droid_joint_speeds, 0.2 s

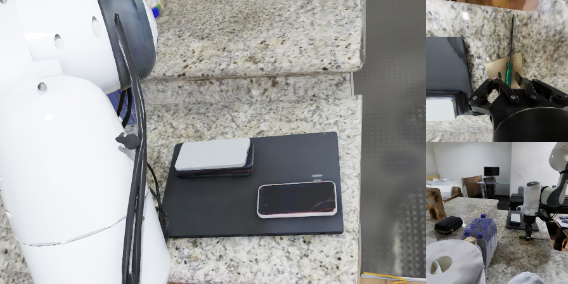R joints 7 25 21 -126 -17 148 45, 483 261 23, -2 -1 -100, 7 100 -1, 44. Camera -144 -184 789, 69 21 -69, 6 -97 -24

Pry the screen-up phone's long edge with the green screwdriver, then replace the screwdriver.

[0.01, 0.00, -0.01, 0.00, 0.01, 0.01, 0.00, 0.49]
